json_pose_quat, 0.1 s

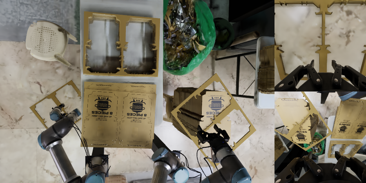R 374 -318 1181, 50 1 -87, -1 100 1, 88. L 349 687 66, 16 11 -98, -57 82 1, 70. Camera 604 196 2089, -5 -16 -99, 0 -99 16
{"right": {"position": [0.374, -0.318, 1.181], "rotation": [0.258, -0.005, 0.966, 0.005], "gripper": 0.088}, "left": {"position": [0.349, 0.687, 0.066], "rotation": [0.093, -0.295, 0.950, 0.031], "gripper": 0.070}}

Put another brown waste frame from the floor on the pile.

{"left": {"position": [0.348, 0.689, 0.054], "rotation": [0.093, -0.296, 0.950, 0.031]}}
